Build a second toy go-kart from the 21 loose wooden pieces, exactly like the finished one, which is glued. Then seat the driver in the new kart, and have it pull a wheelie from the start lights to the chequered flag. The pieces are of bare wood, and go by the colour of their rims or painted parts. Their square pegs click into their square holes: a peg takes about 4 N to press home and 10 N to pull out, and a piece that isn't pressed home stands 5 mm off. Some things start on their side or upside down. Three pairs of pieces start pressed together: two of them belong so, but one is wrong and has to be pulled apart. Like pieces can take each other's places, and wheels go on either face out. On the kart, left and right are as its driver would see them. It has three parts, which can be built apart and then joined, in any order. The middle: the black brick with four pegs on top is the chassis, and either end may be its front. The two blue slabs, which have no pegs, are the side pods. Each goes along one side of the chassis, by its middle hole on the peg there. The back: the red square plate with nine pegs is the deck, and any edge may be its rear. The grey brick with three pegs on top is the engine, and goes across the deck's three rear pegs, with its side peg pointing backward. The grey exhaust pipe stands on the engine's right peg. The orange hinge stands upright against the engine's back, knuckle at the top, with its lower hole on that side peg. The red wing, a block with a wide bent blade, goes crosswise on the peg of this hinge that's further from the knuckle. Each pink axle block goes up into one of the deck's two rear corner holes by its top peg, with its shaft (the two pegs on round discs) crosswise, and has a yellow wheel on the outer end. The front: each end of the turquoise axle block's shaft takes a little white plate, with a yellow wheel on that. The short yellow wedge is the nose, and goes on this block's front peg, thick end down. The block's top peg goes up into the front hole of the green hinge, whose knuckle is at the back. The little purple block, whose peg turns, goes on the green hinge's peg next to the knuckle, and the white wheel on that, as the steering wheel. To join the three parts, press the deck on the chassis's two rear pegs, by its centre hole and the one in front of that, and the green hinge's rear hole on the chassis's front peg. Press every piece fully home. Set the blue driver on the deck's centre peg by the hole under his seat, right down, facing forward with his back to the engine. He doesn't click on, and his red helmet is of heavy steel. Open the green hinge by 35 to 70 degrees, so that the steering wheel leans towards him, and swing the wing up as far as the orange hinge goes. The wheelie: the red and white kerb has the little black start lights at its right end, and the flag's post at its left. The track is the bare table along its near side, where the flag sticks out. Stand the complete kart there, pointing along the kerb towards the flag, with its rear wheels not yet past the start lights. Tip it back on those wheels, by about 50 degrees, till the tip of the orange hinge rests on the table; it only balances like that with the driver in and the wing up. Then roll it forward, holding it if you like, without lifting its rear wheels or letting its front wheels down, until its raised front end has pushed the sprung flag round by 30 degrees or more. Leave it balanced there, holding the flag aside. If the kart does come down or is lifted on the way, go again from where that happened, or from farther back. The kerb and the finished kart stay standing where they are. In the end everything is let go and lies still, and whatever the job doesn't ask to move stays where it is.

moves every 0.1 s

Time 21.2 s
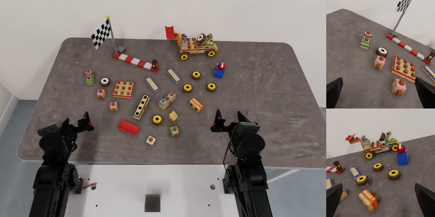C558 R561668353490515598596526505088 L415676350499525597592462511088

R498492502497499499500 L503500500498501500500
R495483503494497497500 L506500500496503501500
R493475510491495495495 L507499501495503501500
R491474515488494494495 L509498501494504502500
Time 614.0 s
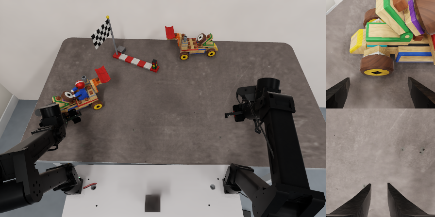C558 R573671350495591541599498515019 L388699359466571562587499549070

R499499497 L498500500
R499499497 L498500500
R499499497 L498499500
R499499497 L498499500
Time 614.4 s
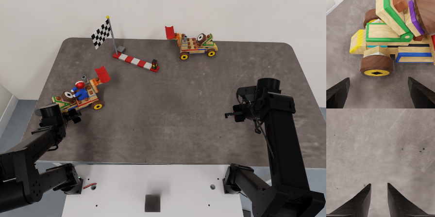C558 R573671350495591541599498515019 L388699359466570562587499549070

R499499498
hold
hold
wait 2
L497504503
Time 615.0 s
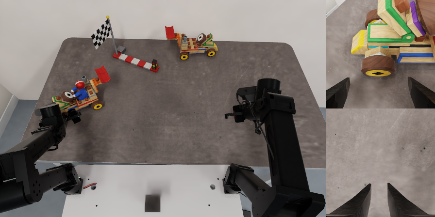C558 R573671350495591541599499515019 L387699359465570562587500550070

L495509507
L494510510
L495509510
L496506510
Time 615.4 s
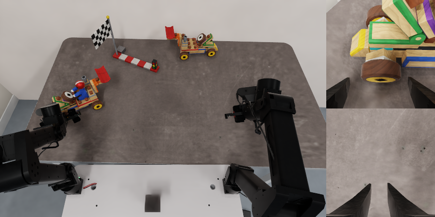C558 R573671350495591541599499515019 L385703362464571561586500551070

L498505508
L499503505
L499503505
L499505505
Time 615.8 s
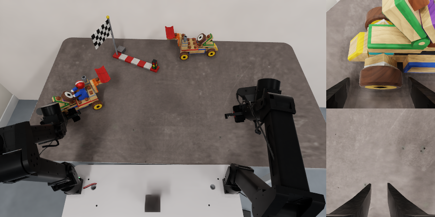C558 R573671350495591541599499515019 L384705364464571561586500551070

L499506505
L499504504
L500502504
L501501502501502500460
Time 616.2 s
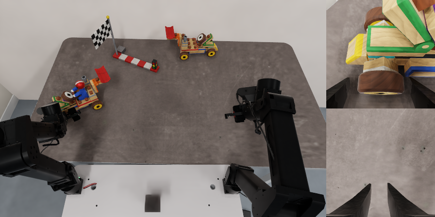C558 R573671350495591541599499515019 L383706365464570561586500551063

L502501501500502500460
L502502500500501500460
L501502500499501500460
L501501500500501500460
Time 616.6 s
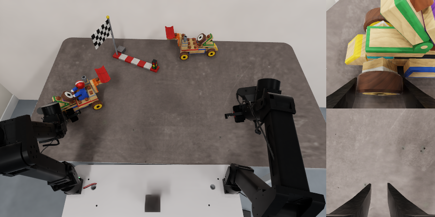C558 R573671350495591541599499515019 L383706366464570562587500550051

L501502499499501500460
L501501499
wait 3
L502497498500499499490
L504493498500498499490
L513493501501495500490
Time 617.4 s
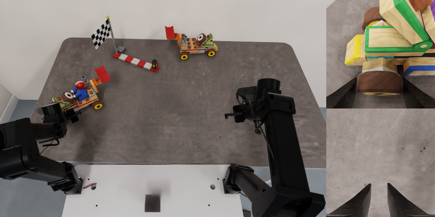C558 R573671350495591541599499515019 L384706364464571560586501550051

L521494506502493500490
L527494516503496500490
L529494524503498499490
L518493519504499499490
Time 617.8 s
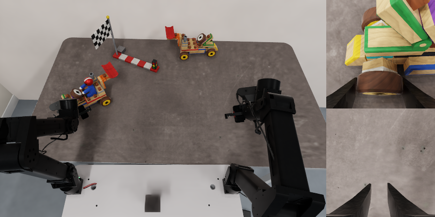C558 R573671350495591541599499515019 L395706369462572558585502553051

L518493520504501499490
L521495523503501500490
L518495520503501500490
L521494523504503499490
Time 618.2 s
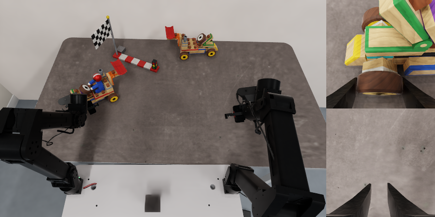C558 R573671350495591541599499515019 L402706375464572560587502550051

L524494525503504500490
L518494520503503500490
L520494523504504499490
L523495526503505499490
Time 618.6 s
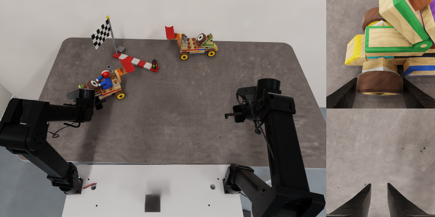C558 R573671350495591541599499515019 L409706383468572562589502545051

L520495521503504499490
L522493523504506499490
L524495527503508500490
L519495522503506500490
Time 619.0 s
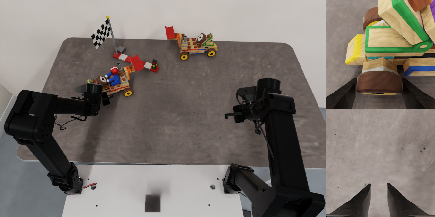C558 R573671350495591541599499515019 L416706389472572564592502538051

L522493524503509499490
L524494528503512500490
L518494522503509499490
L519493523503511499490
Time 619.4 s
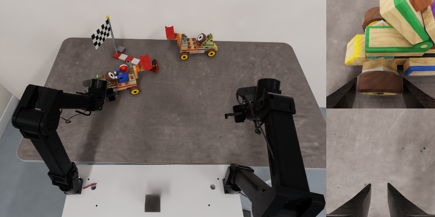C558 R573671350495591541599499515019 L424706398482572567597501525051

L520494526503513500490
L522494528503515500490
L521493529503516499490
L520493528503516499490
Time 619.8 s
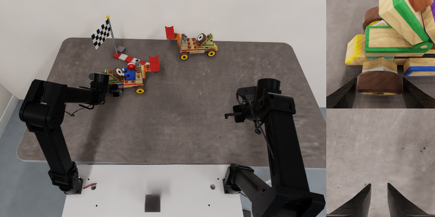C558 R573671350495591541599499515019 L431706407494572569600501507051

L519493526503517499490
L517494524503516499490
L516494524503516499490
L517494524502516499490
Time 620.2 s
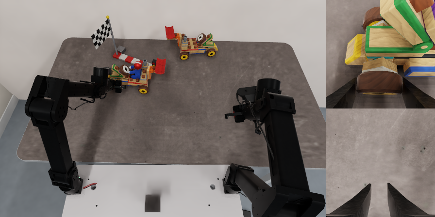C558 R573671350495591541599499515019 L436706415508572569599500488051

L518493523502517499490
L518494520503516499490
L517494518503515499490
L513494514503511499490
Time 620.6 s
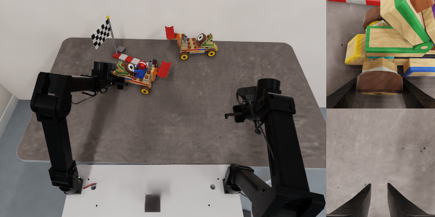C558 R573671350495591541599499515019 L440706421521572566595500470051

L511494512502509499490
L510494511502508499490
L510495510502507499490
L509494508503506498490
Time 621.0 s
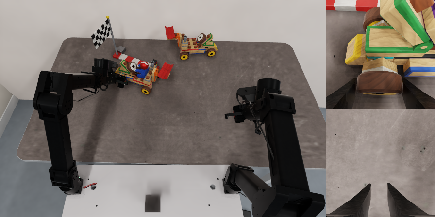C558 R573671350495591541599499515019 L442706424525572564593501463051

L507497506503504498490
L506500506503503498490
L506502506502503498490
L505501505502502499490
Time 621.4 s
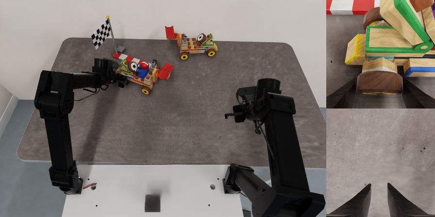C558 R573671350495591541599499515019 L443706425528571565592500460051

L504501502
L503501502
L503501502
L503501502
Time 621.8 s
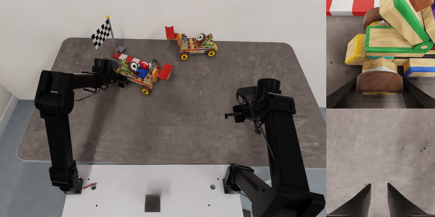C558 R573671350495591541599499515019 L443706426528571565591501460051

L503501501
L502501501
L502501501
L502501501
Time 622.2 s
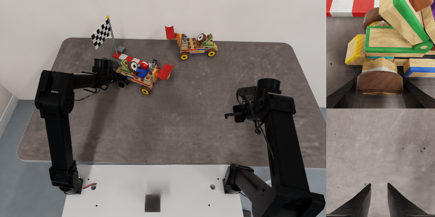C558 R573671350495591541599499515019 L443706426528570565591501460051

hold
hold
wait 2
L501493499
L501485499499501499490
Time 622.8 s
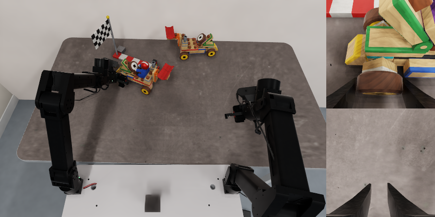C558 R573671350495591541599499515019 L444706426528571565591501459051

L502476498
L504466498500502499490
L507458500503502499490
L508456499503502499490
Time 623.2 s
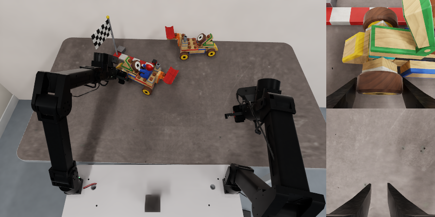C558 R573671350495591541599499515019 L446697425530572563591499458051

L509459497
L509462495
L511465493
L512468491
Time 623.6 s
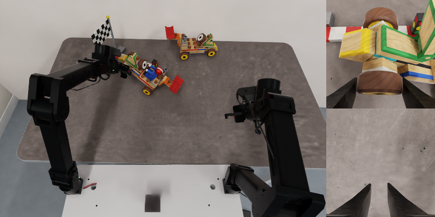C558 R573671350495591541599499515019 L451686423531571563590500456051

L513472490
L512475490
L508480492
L506484493
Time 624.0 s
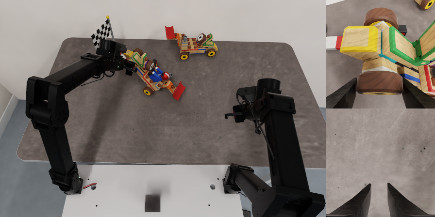C558 R573671350495591541599499515019 L459676420533570563589499454051

L499491496
L493496498500497502490
L490498500500497502490
L490498500500497502490
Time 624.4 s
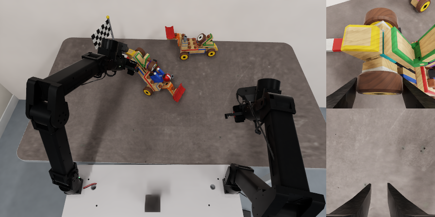C558 R573671350495591541599499515019 L461675419534569563589499454051

L490498500499497502490
L490498500499497502490
L491498500500497502490
L494498501
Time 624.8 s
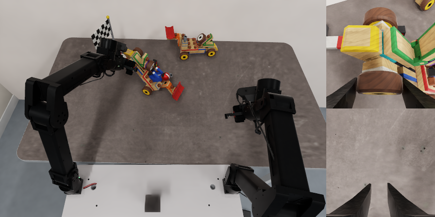C558 R573671350495591541599499515019 L459675419532571564590500456051

L498499500
hold
L503499499
L502499500
hold
L497499502
L492498504
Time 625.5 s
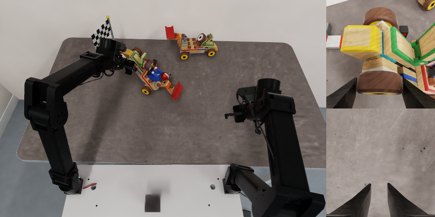C558 R573671350495591541599499515019 L458675419531571564590500457051

L483498508
L476498513
L471499515501498501490
L472499515
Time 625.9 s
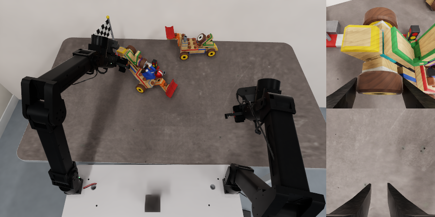C558 R573671350495591541599499515019 L449675423530571564591499458051

L474499514
L476499513
L476499513
L475499513501500500490
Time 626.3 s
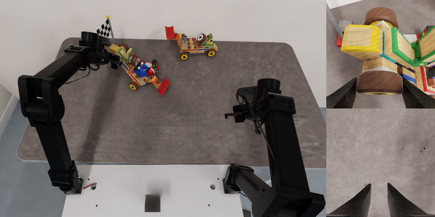C558 R573671350495591541599499515019 L442675426530571563591499458051

L474499513
L474499514
L474499514502500501490
L474499514
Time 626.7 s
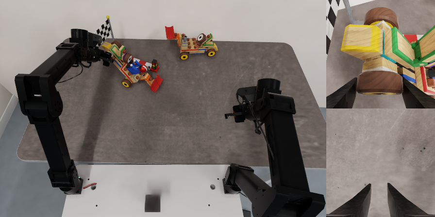C558 R573671350495591541599499515019 L432675430530571564591498459051

L475499514
L475499514
L475499514
L476499514
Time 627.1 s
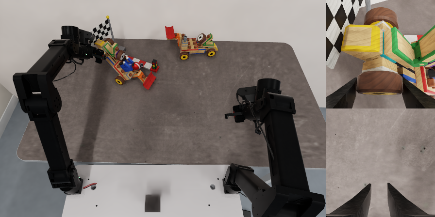C558 R573671350495591541599499515019 L422675435530571564591498459051

L484499510
L487499508
L489499508
L488499509
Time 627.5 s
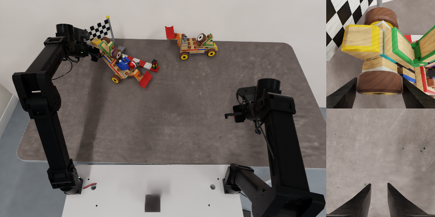C558 R573671350495591541599499515019 L417675438531571564591498458051

L487499508
L490499506
L492499506
L492499506
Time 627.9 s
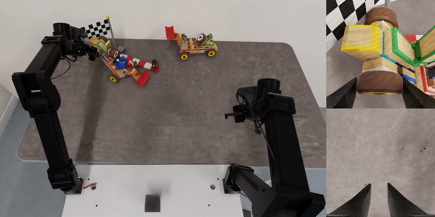C558 R573671350495591541599499515019 L415675439530571564591498458051

L491499507
L489499507
L492499506
L495500504
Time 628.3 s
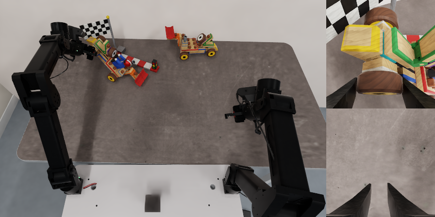C558 R573671350495591541599499515019 L412675440530571564591498459051

L497499504
L498499504
L498499504
L498499504
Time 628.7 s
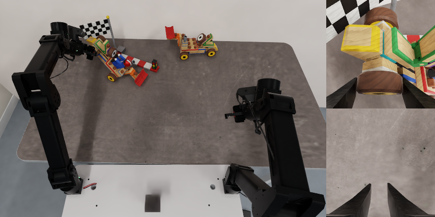C558 R573671350495591541599499515019 L412675440530571564591498459051

L498499503
L499499502
L499499502
hold
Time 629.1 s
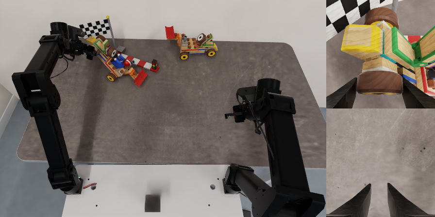C558 R573671350495591541599499515019 L412675441530571564591499459051

hold
hold
hold
hold
L501500500500500500514
